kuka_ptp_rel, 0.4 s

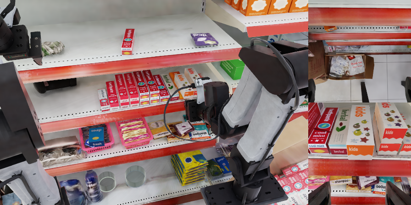R joints 6 84 7 53 5 2, 325 -210 54, 91 1 -41, 1 -100 1, 59. L joints 13 76 97 -83 7 11, 276 274 306, 49 -1 -87, 1 -100 2, 98. Camera -304 86 605, 76 -19 -63, -24 -97 0

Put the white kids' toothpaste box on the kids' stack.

R: PTP_REL {A1 -0.26, A2 0.67, A3 -0.15, A4 1.16, A5 -0.20, A6 -0.07}
R: GRIP(58.1)
